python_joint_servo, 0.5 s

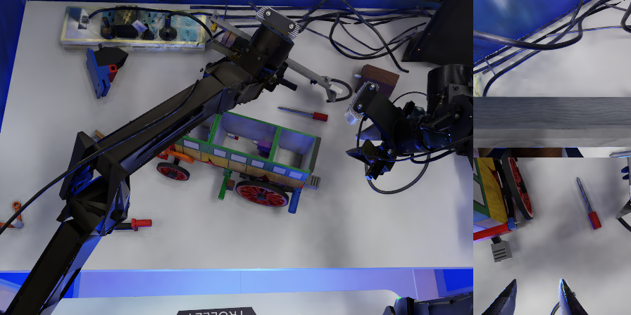R joints -8 86 64 -53 -32 -58, 317 -258 126, 25 48 -84, 81 -57 -8, 38. L joints -44 142 127 -30 -22 -2, 512 -94 102, 71 -19 -68, -44 -87 -21, 36. Camera -4 10 856, 38 -7 -92, -4 -100 6
right.servo_j([-0.141, 1.509, 1.121, -0.921, -0.553, -1.009])
right.gripper.move(0.038)
left.servo_j([-0.764, 2.476, 2.220, -0.519, -0.382, -0.038])
left.gripper.move(0.036)

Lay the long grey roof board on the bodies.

right.servo_j([-0.240, 1.508, 0.777, -0.629, -0.922, -1.319])
left.servo_j([-0.824, 2.367, 2.141, -0.300, -0.538, 0.372])
left.gripper.move(0.000)
